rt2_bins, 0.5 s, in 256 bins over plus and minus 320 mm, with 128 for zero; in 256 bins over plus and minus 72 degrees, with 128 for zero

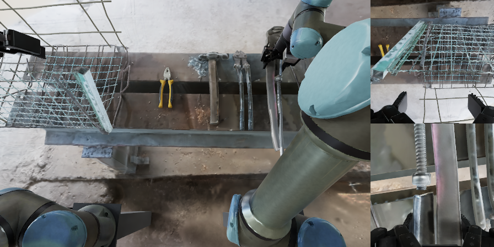R 612 -342 63, 0 2 -100, 16 99 2, 67. L 372 357 413, 45 -1 -89, 2 100 0, 88. Camera 73 -2 763, 38 2 -93, 2 -100 -1

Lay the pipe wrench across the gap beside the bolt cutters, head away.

0 129 131 128 129 128 136 175 128 128 128 128 128 128 0
